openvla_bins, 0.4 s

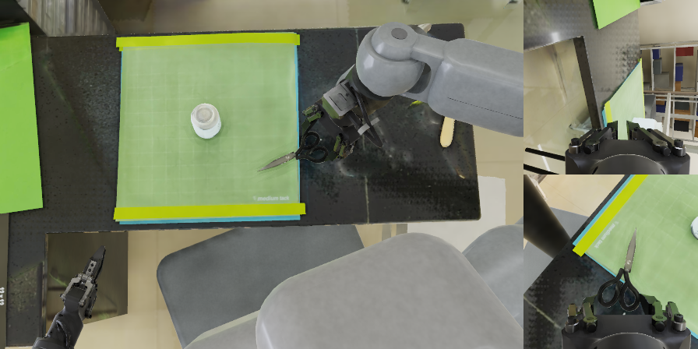R 99 -52 1185, -26 37 89, -63 -76 13, 61. L -283 137 1148, 29 -83 48, 11 -48 -87, 15. Camera 1215, 0 -17 -99

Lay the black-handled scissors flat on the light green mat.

91 125 133 128 122 96 120 128 128 128 128 128 128 43
